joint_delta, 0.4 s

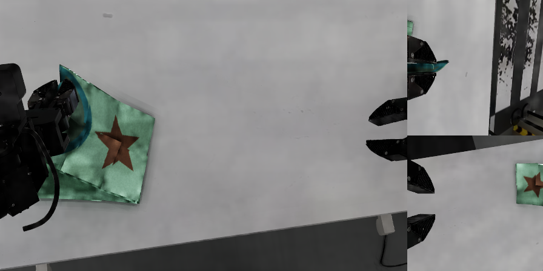R joints -11 -86 39 -111 -39 16 38, 364 -314 165, 21 53 -82, 93 -37 0, 31. L joints -33 57 -56 -112 90 20 41, 519 177 174, 71 -20 -68, -12 -98 16, 12. Camera 139 8 1161, 26 -4 -96, -17 -99 0

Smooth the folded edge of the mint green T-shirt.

R500500500500500500500501 L500500500500500500500488
